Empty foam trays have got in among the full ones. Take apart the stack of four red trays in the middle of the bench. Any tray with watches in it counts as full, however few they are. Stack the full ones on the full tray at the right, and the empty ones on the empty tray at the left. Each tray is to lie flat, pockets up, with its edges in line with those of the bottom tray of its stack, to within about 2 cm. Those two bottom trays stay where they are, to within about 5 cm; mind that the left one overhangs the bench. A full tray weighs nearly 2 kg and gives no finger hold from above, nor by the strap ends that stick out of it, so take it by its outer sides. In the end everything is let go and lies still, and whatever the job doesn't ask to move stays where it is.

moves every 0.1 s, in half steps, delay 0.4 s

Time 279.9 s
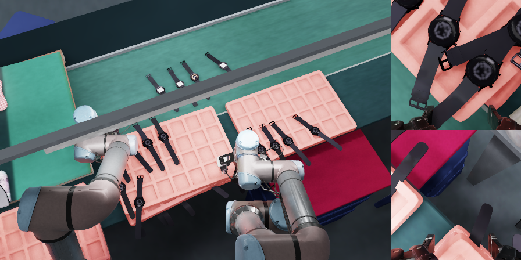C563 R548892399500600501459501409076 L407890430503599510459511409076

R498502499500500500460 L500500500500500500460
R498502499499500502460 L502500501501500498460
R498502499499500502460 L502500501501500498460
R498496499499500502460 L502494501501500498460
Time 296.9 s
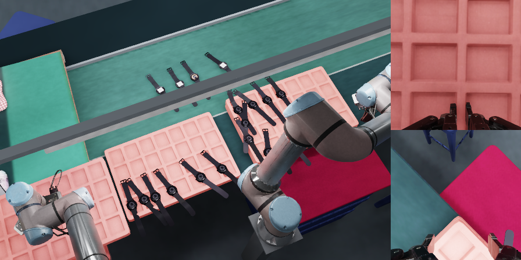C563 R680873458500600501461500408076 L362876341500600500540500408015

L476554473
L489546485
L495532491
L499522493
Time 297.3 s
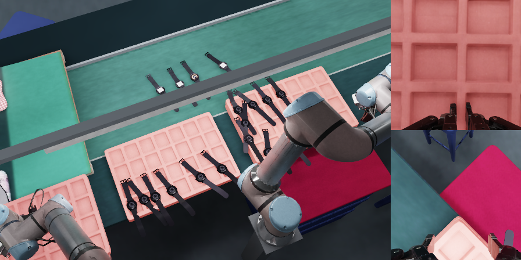C563 R680873458500600501461500408076 L349883328500600500539500408015

L500514496
L502508496
L502506496
L502504496
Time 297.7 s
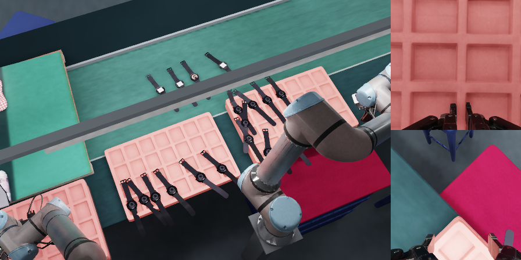C563 R680873458500600501461500408076 L348887327500600500539500408015

L501504498
hold
hold
hold
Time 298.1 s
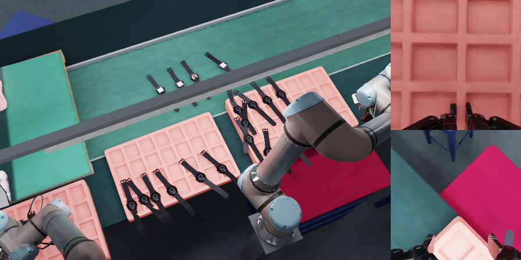C563 R680873458500600501461500408076 L348888327500600500539500408015

hold
hold
R488500497 L500498500500502500540
R474500494 L500496500500502500540
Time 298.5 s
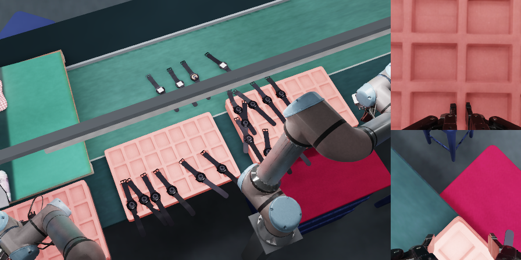C563 R680872458500600501461500408076 L348888326500600500539500408015

R433500484 L500484500500500500540
R398500476 L500470500500500500540
R350500465 L501432507500502500540
R315502455 L506400513500502500537
R290504447 L532394558502512501522
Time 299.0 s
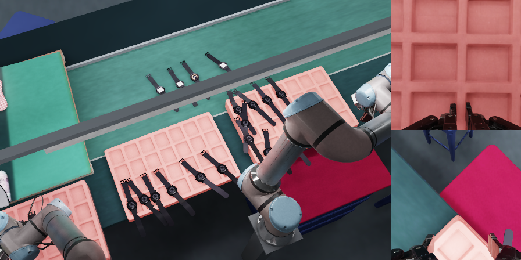C563 R679872457499600501461500408076 L348888326500600500539500408019

R276506440 L558398601504522502522
R269508432 L584428644504532502515
R266510427 L602454675506540500500
R267512419 L614478693506544500500
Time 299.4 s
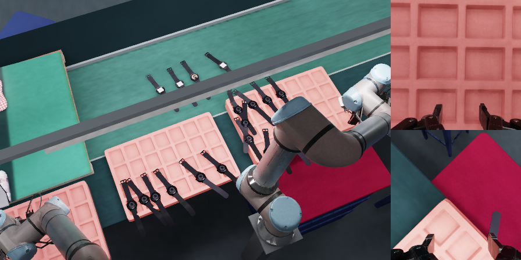C563 R660872453499600501461500408076 L348880327500600500538500408061

R269516415498498499500 L620494704506546500500
R272518408 L623506707506546500500
R274522402 L624514710506546500500
R277524395 L624520710506546500500
